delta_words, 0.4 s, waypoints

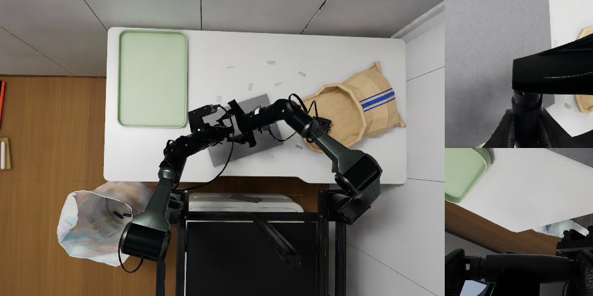R 67 946 98, -72 67 -17, 47 29 -83, 71. L 59 944 96, 57 75 33, 74 -64 18, 13. Camera 1116, 6 100 4, 100 -6 0

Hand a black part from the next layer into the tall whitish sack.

R right 8 away 2 tipaway 0 open 29 L left 22 near 5 tipaway 0 close 13
